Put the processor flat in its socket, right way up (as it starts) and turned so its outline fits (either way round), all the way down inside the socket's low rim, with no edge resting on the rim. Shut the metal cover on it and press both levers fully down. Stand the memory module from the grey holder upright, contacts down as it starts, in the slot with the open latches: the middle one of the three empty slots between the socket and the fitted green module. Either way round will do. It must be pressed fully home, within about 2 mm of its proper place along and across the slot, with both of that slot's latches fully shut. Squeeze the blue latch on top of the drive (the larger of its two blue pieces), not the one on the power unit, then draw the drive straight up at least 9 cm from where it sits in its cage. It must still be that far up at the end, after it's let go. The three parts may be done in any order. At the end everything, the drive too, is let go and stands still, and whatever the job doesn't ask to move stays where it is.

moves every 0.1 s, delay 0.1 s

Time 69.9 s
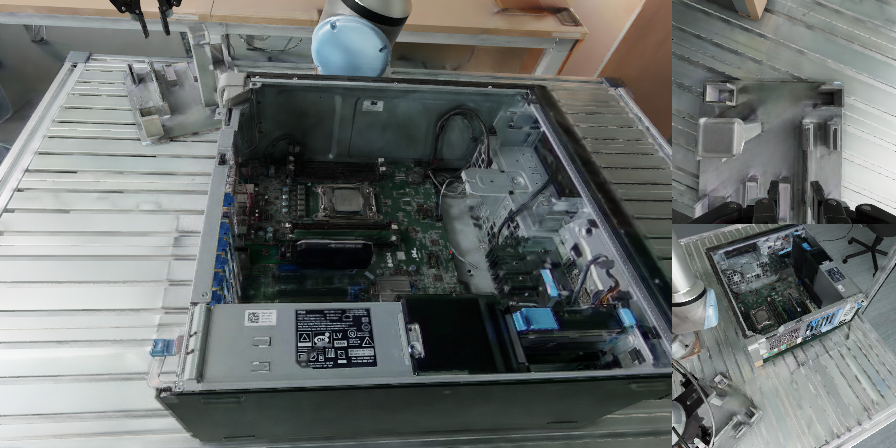C551 R434593417499600500410500457024

R496514500
R497513499
R498512499
R498512499
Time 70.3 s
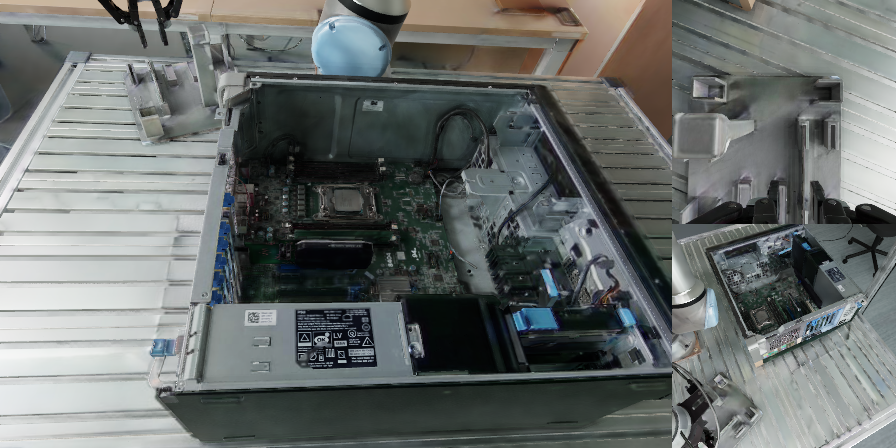C551 R433598417499600500409499458024

R498511500
R498510500
R498509499
R498509499
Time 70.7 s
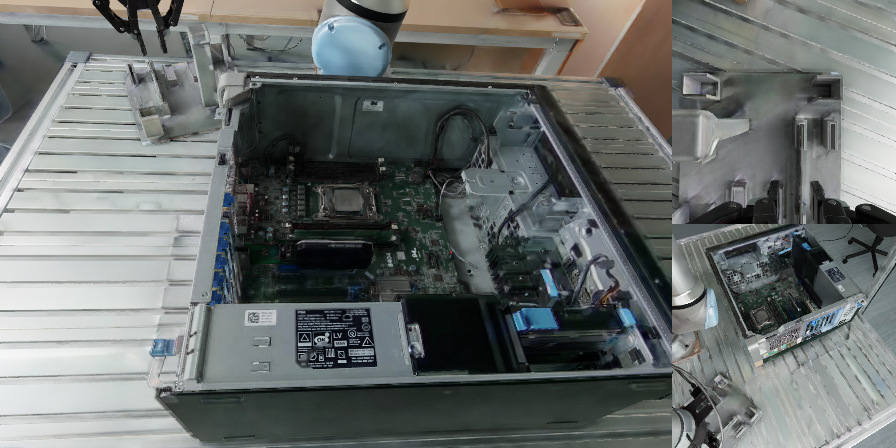C551 R432601418499600500409499458024

R499508499500501499500
R499508500
R499506499
R499506499
